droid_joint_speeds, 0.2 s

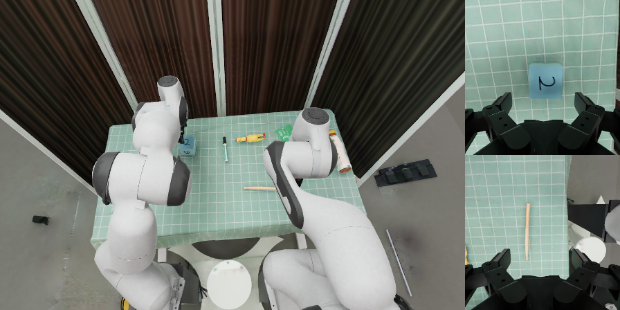R joints -1 -40 1 -155 1 114 45, 326 -251 293, -1 1 -100, -100 1 2, 85. L joints -40 24 35 -114 -18 131 -127, 601 179 150, 0 0 -100, 100 -6 0, 85. Camera -89 -41 1178, 49 0 -87, -2 -100 -1

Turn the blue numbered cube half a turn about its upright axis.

done
